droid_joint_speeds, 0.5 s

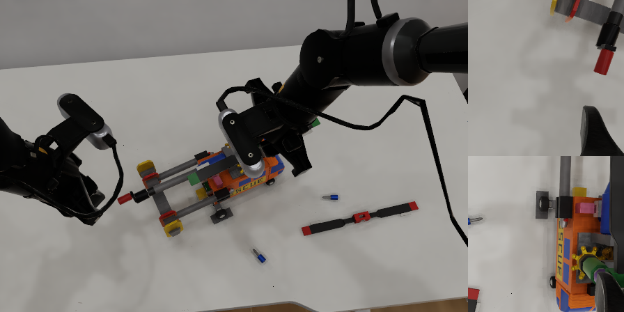R joints 31 115 -70 22 33 -101, 342 -47 190, 13 32 -94, 90 37 25, 14. L joints -15 97 -42 -23 21 55, 299 199 188, 22 -22 -95, -76 -65 -3, 25. Camera 19 24 718, 51 -6 -86, -11 -99 0

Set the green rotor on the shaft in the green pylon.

[0.00, 0.02, 0.00, 0.01, -0.01, -0.01, 1.00, 0.00, 0.00, 0.00, 0.00, 0.00, 0.00, 0.75]
